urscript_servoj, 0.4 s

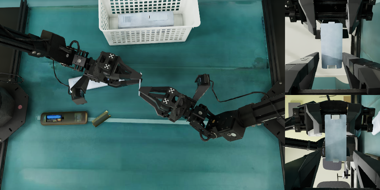R joints 14 20 43 45 -69 71, 30 2 134, 47 88 -2, -1 -2 -100, 37. L joints 29 20 46 50 -74 72, 67 26 134, -32 -95 0, 0 0 -100, 27. Camera -164 3 809, 26 0 -96, 1 -100 0
servoj([0.2424, 0.3499, 0.7476, 0.7871, -1.2104, 1.2374]) # right
rq_move(88) # right
servoj([0.4995, 0.3407, 0.8104, 0.8695, -1.2908, 1.2584]) # left
rq_move(135) # left

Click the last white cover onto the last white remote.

servoj([0.1662, 0.2830, 0.8537, 0.5924, -1.1593, 1.2113]) # right
rq_move(0) # right
servoj([0.4844, 0.1804, 0.9498, 0.7872, -1.1260, 1.1581]) # left
rq_move(160) # left
